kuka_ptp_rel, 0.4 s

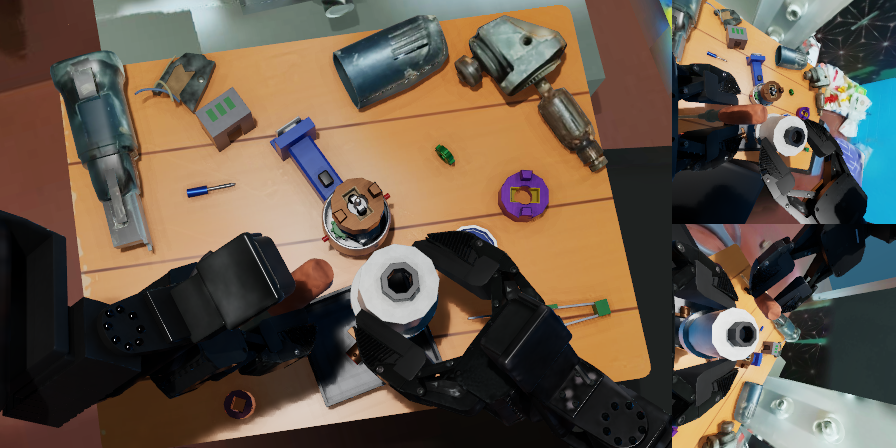R joints 10 -49 29 -145 -31 41 0, 306 -9 193, 49 71 -51, 82 -57 0, 65. L joints -45 66 -60 -145 88 58 28, 286 77 200, 31 -47 -82, -85 -53 -1, 29. Camera 192 28 1016, 19 1 -98, 7 -100 0

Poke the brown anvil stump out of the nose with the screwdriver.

R: PTP_REL {A1 -1.40, A2 3.25, A3 -5.41, A4 0.31, A5 -4.94, A6 4.86, A7 -3.16}
R: GRIP(51.8)
L: PTP_REL {A1 -0.03, A2 -6.28, A3 0.18, A4 6.64, A5 10.55, A6 6.43, A7 12.61}
L: GRIP(14.9)
